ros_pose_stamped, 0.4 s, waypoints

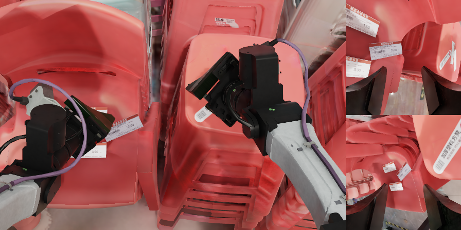R 442 -114 184, 70 29 -65, -31 -69 -65, 56. L 411 97 112, 82 -29 -49, 19 -67 72, 55. Camera 2 -1 928, 47 -6 -88, -3 -100 6
right_pose: {position: {x: 0.4420, y: -0.1139, z: 0.1840}, orientation: {x: -0.863, y: 0.281, z: -0.319, w: 0.273}}
right_gripper: {position: 0.0562}
left_pose: {position: {x: 0.4109, y: 0.0966, z: 0.1121}, orientation: {x: 0.822, y: 0.267, z: 0.399, w: 0.306}}
left_gripper: {position: 0.0548}

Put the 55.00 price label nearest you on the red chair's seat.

right_pose: {position: {x: 0.4443, y: -0.1495, z: 0.1752}, orientation: {x: -0.921, y: 0.125, z: -0.301, w: 0.213}}
right_gripper: {position: 0.0622}
left_pose: {position: {x: 0.4223, y: 0.0834, z: 0.1212}, orientation: {x: 0.851, y: 0.059, z: 0.419, w: 0.311}}
left_gripper: {position: 0.0620}
